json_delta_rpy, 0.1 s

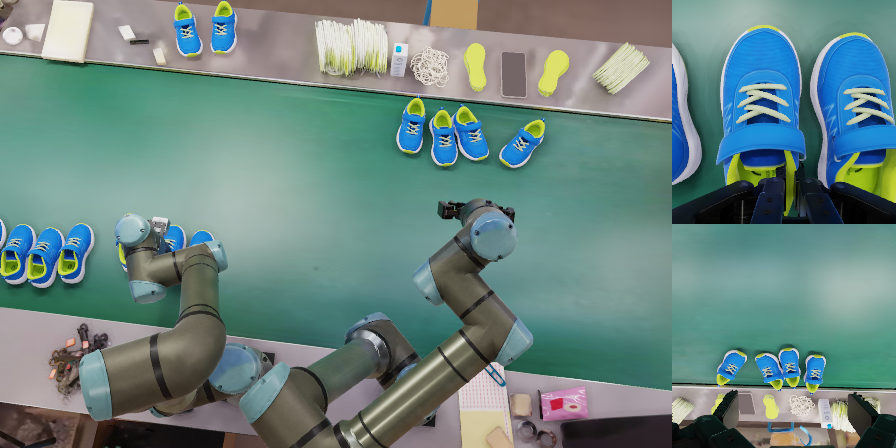R 371 -270 437, 50 -2 -86, -1 100 -3, 88. L 261 458 32, 0 -5 -100, -3 -100 5, 8. Camera -132 -39 1714, 32 4 -95, 12 -99 0

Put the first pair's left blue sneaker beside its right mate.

{"left": {"position": {"x": -0.1, "y": -0.5, "z": -0.1}, "rotation": {"roll": 0.0, "pitch": -0.1, "yaw": 0.2}, "grip": 0.28}}
